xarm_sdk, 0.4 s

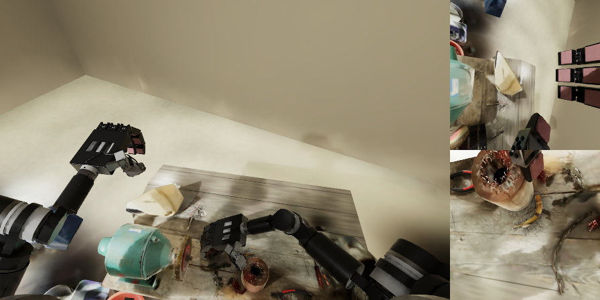R 409 -43 80, -71 30 -63, 69 20 -69, 117, tips -37 84 168, 69 209 226, 69 234 198, 68 255 168. L 603 297 440, 43 -84 -33, -82 -51 25, 65, tips -26 -97 159, -18 -165 176, -26 -185 150, -24 -204 122. Base. Camera 109 1 985, 71 0 -71, 0 -100 0
right.set_servo_cartesian([408.8, -43.1, 80.3, -132.5, -20.6, 85.2])
right.set_gripper_position(850)
right.move_thumb(-37.0, 84.0, 167.8)
right.move_index(68.9, 209.3, 225.9)
right.move_middle(68.8, 234.2, 198.4)
right.move_ring(67.9, 254.8, 167.5)
left.set_servo_cartesian([602.8, 297.4, 439.8, 142.6, -65.8, -23.1])
left.set_gripper_position(452)
left.move_thumb(-25.6, -96.7, 159.0)
left.move_index(-18.0, -164.9, 175.7)
left.move_middle(-26.0, -185.4, 150.1)
left.move_ring(-24.4, -204.1, 122.0)
base.move(0.0, 0.0, 0.0)

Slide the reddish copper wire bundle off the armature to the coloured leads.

right.set_servo_cartesian([428.0, -46.1, 79.6, -132.5, -21.0, 85.2])
right.move_thumb(-36.7, 84.1, 168.0)
right.move_index(68.4, 209.2, 225.8)
right.move_middle(68.5, 234.4, 198.6)
right.move_ring(67.8, 254.8, 167.5)
left.set_servo_cartesian([602.8, 297.4, 439.7, 142.7, -65.8, -23.2])
left.set_gripper_position(447)
left.move_thumb(-25.9, -96.7, 158.9)
left.move_index(-18.2, -164.7, 175.6)
left.move_middle(-26.2, -185.2, 150.0)
left.move_ring(-24.5, -203.9, 121.9)
